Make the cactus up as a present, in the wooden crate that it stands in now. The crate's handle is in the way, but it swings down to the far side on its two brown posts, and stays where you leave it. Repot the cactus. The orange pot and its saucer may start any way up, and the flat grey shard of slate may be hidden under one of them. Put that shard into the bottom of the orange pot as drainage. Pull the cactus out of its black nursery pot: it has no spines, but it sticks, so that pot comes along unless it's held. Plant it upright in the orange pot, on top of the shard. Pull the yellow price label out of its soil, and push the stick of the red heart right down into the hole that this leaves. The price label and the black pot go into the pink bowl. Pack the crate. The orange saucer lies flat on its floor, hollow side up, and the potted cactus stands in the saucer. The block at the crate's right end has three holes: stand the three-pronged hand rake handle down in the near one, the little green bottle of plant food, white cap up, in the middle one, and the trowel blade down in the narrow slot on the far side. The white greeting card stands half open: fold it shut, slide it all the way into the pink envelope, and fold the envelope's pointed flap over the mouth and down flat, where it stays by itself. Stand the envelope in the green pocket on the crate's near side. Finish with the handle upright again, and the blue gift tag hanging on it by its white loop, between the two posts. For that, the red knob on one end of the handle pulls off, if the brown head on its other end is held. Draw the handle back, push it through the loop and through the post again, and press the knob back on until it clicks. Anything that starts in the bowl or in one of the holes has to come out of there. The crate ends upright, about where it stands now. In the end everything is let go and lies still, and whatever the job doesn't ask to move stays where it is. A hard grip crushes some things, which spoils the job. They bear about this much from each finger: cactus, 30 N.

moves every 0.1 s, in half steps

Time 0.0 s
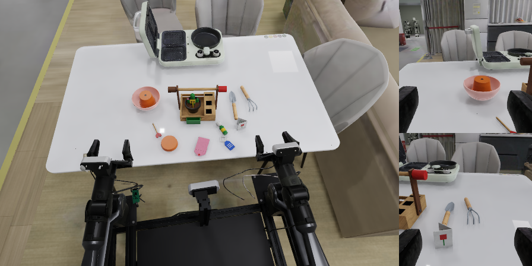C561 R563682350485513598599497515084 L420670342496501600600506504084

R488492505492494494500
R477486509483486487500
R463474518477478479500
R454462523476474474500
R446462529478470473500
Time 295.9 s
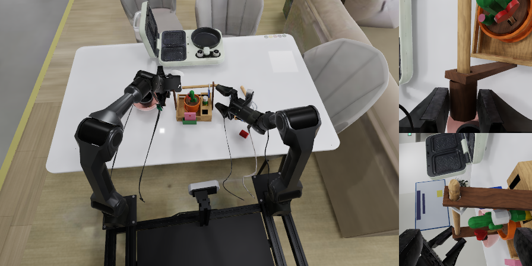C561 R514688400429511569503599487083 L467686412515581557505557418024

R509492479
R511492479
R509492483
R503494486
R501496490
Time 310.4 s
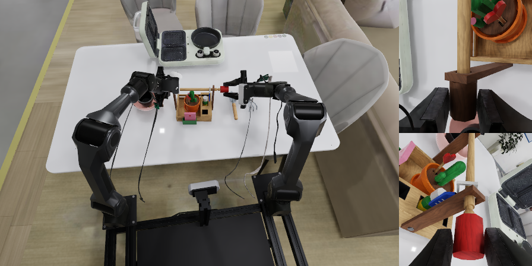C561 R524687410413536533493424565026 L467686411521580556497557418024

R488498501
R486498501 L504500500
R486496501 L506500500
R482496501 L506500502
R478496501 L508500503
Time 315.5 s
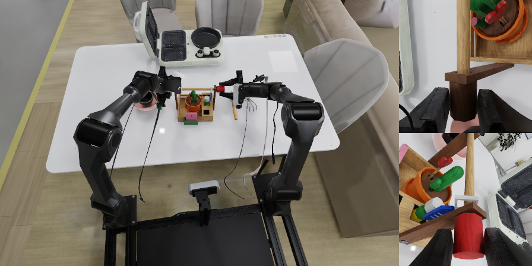C561 R520687411414536535495424565026 L469686410520580556497558418024

R506498494 L512502503
R504498496 L510502505
R504496496 L510502505
R504496496 L510502505
R504498496 L510502505
R502498498 L508502504
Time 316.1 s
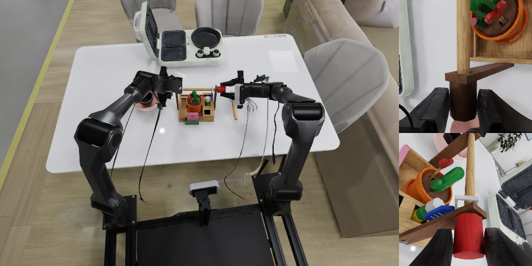C561 R521687410413536534494424565026 L470686410520581556497557418024

L506502504
L504502504
R496498498 L502502504
R496498498 L502502504
L502502504
R498498500 L502502504
L502502504
L502502504
L502502504
L502500504
L502502504
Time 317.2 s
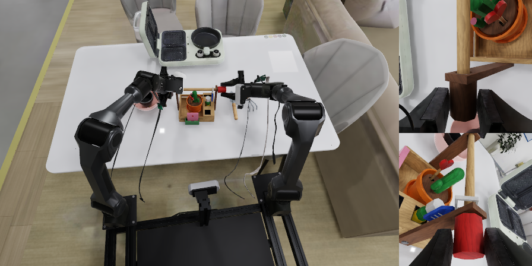C561 R521687410413536534494424565026 L470686410520581556496557418024

R498498500500500500514 L502502504500498498516
R498498500500500500513 L502500504500498498516
R502500502500502498509 L498500506500498498510
R519504515500508496500 L479498511502494498500
R525506520500510494500 L479498511502494498500
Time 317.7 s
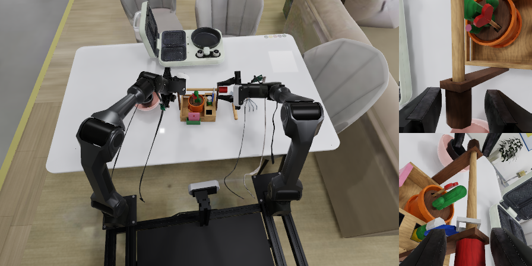C561 R517686408411534529492424564038 L474686409522581555495557418038

R521506517500510496500 L479498511502494500500
R536502508500510496500 L476484500
R548496501500508496500 L473470488
R551490489502506494500 L471460478
R547486479506502492500 L470456470
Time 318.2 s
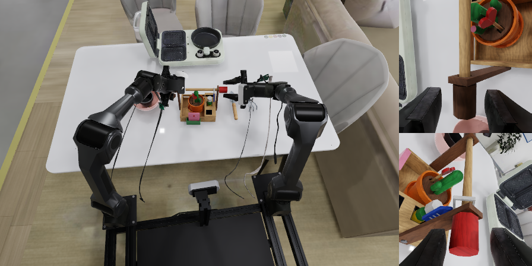C561 R524685409413536534493423564038 L473682408523579556496559419038

R536490474515502485500 L471472476
R526496476521502477500 L475490484
R519502479528504470500 L478502493496496502500
R521508483530506466500 L480504495496496502500
R521512483530506462500 L480504495496496502500
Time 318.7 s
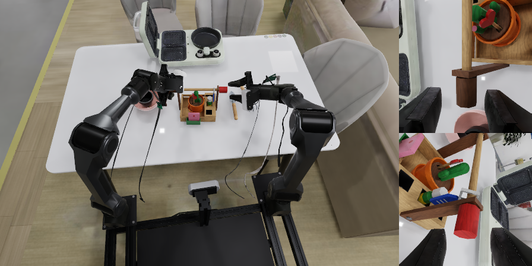C561 R530682405420543543481415550038 L472679406523579557496559419038

R521516483530506462500 L480504495
R523518481531504460500 L484502495
R527518480529504460500 L490500497
R531518480529504458500 L496500500
R533520480527504458500
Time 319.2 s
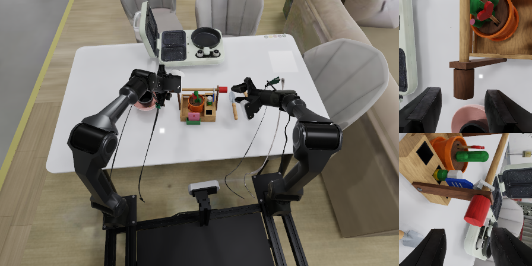C561 R534682400433550555460414531038 L470679406522580556497558418038

R535522478527504456500
R537524478525504455500
R541524479523504453500
R543524479523504453500
R543526481521504451500
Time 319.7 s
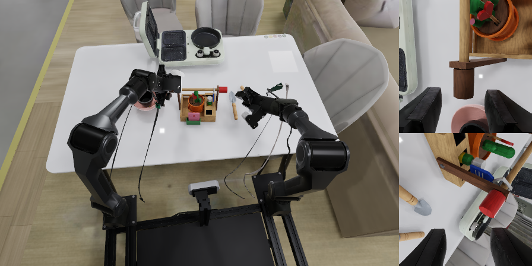C561 R540682394448555565437423515038 L470679406522580556497558418038

R543530485519504449500
R534536504517504449500
R527544522517502449500
R516554531511500447500
R512568533506500442500
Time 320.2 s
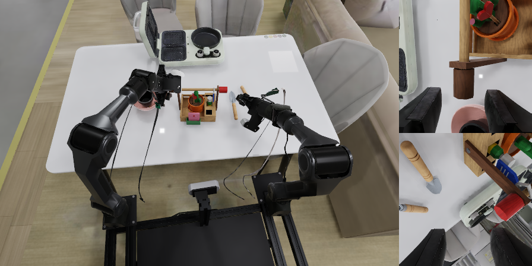C561 R542685395462557573420441504038 L470679406522580556497558418038

R510578525498498442500
R509578517494496439500
R508576506490492441500
R508574499488490441500
R512554499491492453500
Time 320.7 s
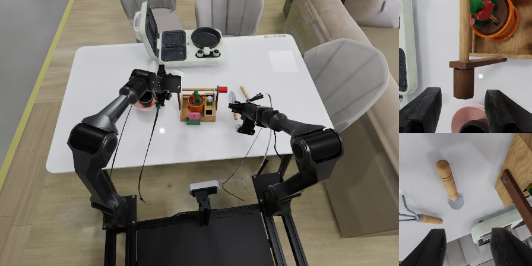C561 R540699396480570569405470503038 L470679406522580556497558418038

R512546495491492457500
R512542493488490461500
R515544491489488459500
R513540491490488463500
R512534493492490467500
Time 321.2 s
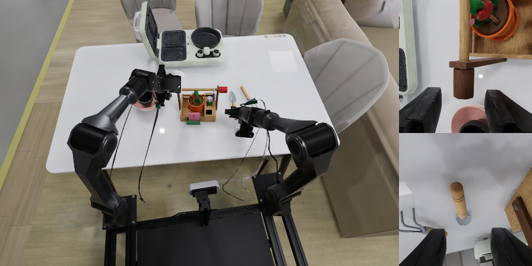C561 R539705394488576564401483502038 L470679406522580556497558418038

R512530493492490469500
R514528493492488469500
R514528493492488469500
R514528493492488469500
R514524495494488474500
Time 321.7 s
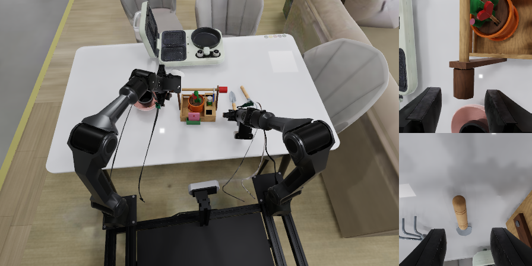C561 R538708392493580560400492499038 L470679406522580556497558418038

R516520497496490476500
R516516499497492480500
R518514501497492480500
R518514501497492480500
R518514501499492480500
